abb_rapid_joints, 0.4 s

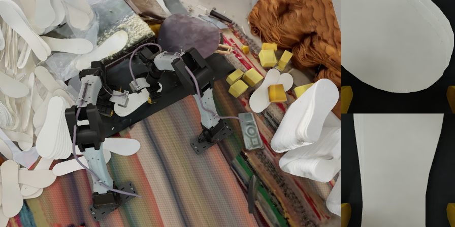R joints 9 118 72 -40 -30 -81, 357 -108 13, -1 51 -86, 100 2 -1, 94. L joints -25 135 108 -67 9 113, 385 44 23, -13 -11 -99, -68 74 0, 93. Camera -113 43 1023, 29 -19 -94, -54 -84 0
T_ROB_R: MoveAbsJ [9.0,117.9,72.2,-39.9,-29.9,-80.5], vmax, fine, tool0;
T_ROB_R: g_MoveTo 94.0;
T_ROB_L: MoveAbsJ [-24.8,134.7,108.0,-67.3,9.4,113.0], vmax, fine, tool0;
T_ROB_L: g_MoveTo 93.3;

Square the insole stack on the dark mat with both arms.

T_ROB_R: MoveAbsJ [9.0,118.3,72.3,-40.5,-29.3,-80.4], vmax, fine, tool0;
T_ROB_L: MoveAbsJ [-24.5,136.0,106.8,-66.4,9.6,112.8], vmax, fine, tool0;
T_ROB_L: g_MoveTo 94.0;
